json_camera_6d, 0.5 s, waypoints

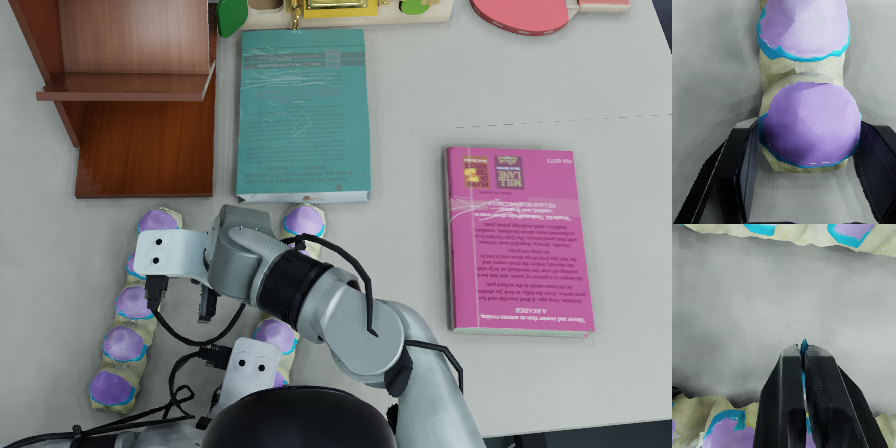R -140 74 855, -32 35 88, 4 -92 38, 3. L -81 178 844, 13 -24 96, 97 25 -6, 45. Camera 854, 5 -42 -91
{"right": {"position": [-0.140, 0.074, 0.855], "rotation": [-0.948, -0.157, -0.278, 0.042, -0.924, 0.380], "gripper": 0.003}, "left": {"position": [-0.081, 0.178, 0.844], "rotation": [0.224, -0.938, -0.266, 0.966, 0.249, -0.064], "gripper": 0.045}}

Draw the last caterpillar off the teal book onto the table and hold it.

{"right": {"position": [-0.132, 0.072, 0.858], "rotation": [-0.947, -0.173, -0.272, 0.059, -0.923, 0.380], "gripper": 0.000}, "left": {"position": [-0.081, 0.178, 0.844], "rotation": [0.224, -0.938, -0.266, 0.966, 0.249, -0.064], "gripper": 0.040}}
